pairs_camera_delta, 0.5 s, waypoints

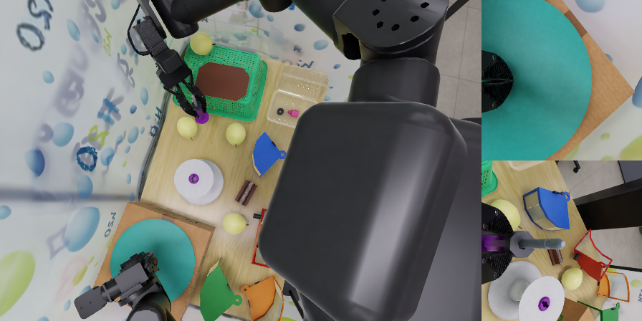R -125 -149 760, 43 67 60, -80 60 -10, 18. L -279 314 759, -18 26 95, -51 -85 14, 0. Camera 973, 0 -16 -99

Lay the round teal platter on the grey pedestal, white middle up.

R: position x=+0 y=+0 z=+0 rotation rx=+0.0 ry=+0.0 rz=+0.0 grip=-18 | L: position x=+1 y=+4 z=+22 rotation rx=+0.0 ry=+0.0 rz=+0.1
